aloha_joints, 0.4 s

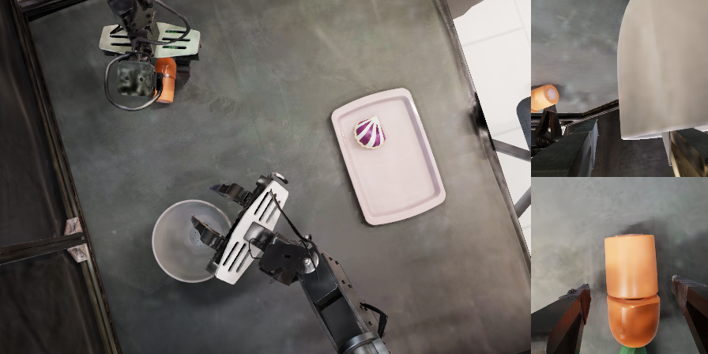R joints -46 0 50 21 24 -42, 209 -227 19, 10 30 -95, 93 -36 -1, 59. L joints 11 13 27 -108 -31 -89, 188 10 104, 56 -48 -68, 72 69 11, 45. Camera 98 30 745, -1 -5 -100, -96 29 0
[0.185, 0.219, 0.473, -1.894, -0.540, -1.562, 0.69, -0.805, 0.004, 0.870, 0.368, 0.417, -0.736, 0.91]

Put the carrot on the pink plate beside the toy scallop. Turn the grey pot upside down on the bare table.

[0.184, 0.219, 0.481, -1.866, -0.537, -1.590, 0.00, -0.805, 0.004, 0.870, 0.368, 0.417, -0.737, 0.01]
